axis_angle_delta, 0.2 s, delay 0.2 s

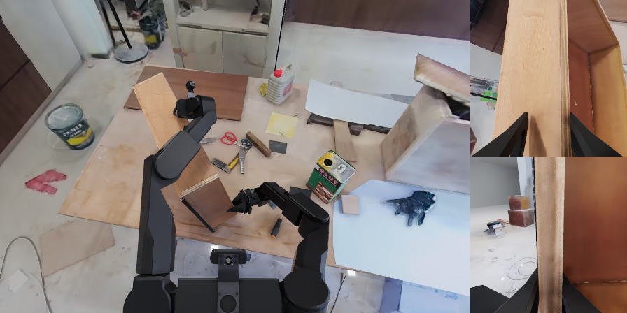R 405 10 152, -40 92 4, 92 40 0, 17. L 686 208 464, 36 66 -66, 38 -75 -54, 42. Camera -88 -12 1278, 57 -1 -82, 0 -100 1

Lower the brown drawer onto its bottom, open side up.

right position: -0.4 0.3 -0.3; rotation: -0.94 -0.28 -0.19 1.9; gripper: 0.0
left position: 0.0 2.2 0.1; rotation: 0.74 0.66 0.08 5.6; gripper: 3.8
